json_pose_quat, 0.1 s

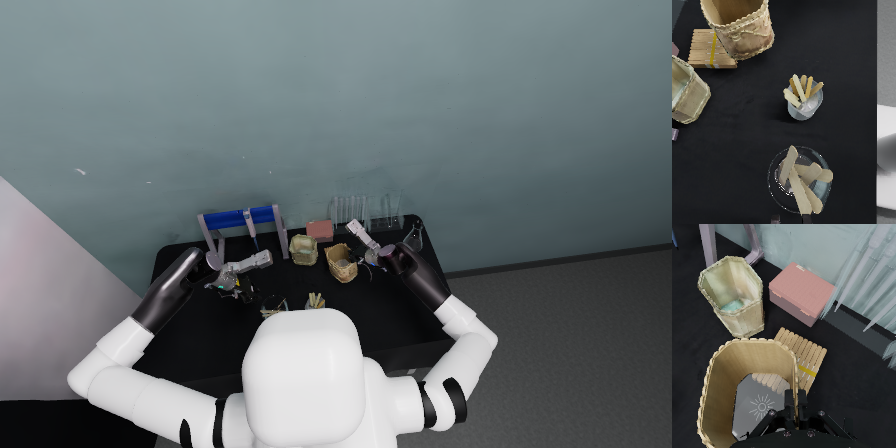R 572 -127 165, 61 43 -66, 62 -78 7, 3. L 400 210 216, 11 -39 -91, -97 -23 -1, 21. Camera -111 -24 1213, 62 -4 -79, -8 -100 -1
{"right": {"position": [0.572, -0.127, 0.165], "rotation": [0.104, -0.857, -0.313, -0.396], "gripper": 0.003}, "left": {"position": [0.400, 0.210, 0.216], "rotation": [0.124, 0.767, -0.607, 0.168], "gripper": 0.021}}

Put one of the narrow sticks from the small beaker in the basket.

{"right": {"position": [0.557, -0.132, 0.168], "rotation": [0.122, -0.830, -0.389, -0.380], "gripper": 0.000}, "left": {"position": [0.407, 0.188, 0.205], "rotation": [0.158, 0.784, -0.582, 0.149], "gripper": 0.020}}
